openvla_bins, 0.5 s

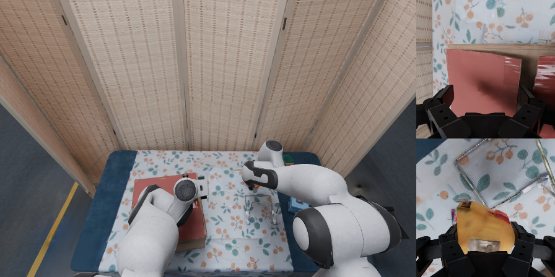R 242 236 1111, -8 64 77, -56 60 -56, 63. L -99 244 1006, -8 23 97, 13 97 -22, 85. Camera 1132, 1 -68 -74

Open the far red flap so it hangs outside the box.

128 128 128 128 128 128 150 122 64 120 110 130 125 255
